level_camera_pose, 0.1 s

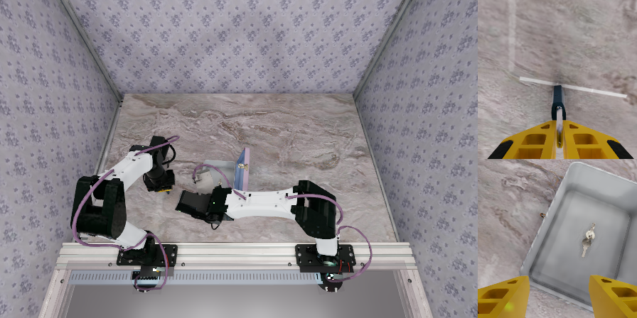R -106 833 349, -17 74 65, 95 -6 32, 44. L -277 903 398, 0 100 -1, 98 0 19, 4. Camera 945, 0 86 50, 100 0 0
R473708337483574565595494532044 L431726350500600499598500519004

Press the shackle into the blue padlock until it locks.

R471702335463564567587499549045 L431728349500600499598500518000
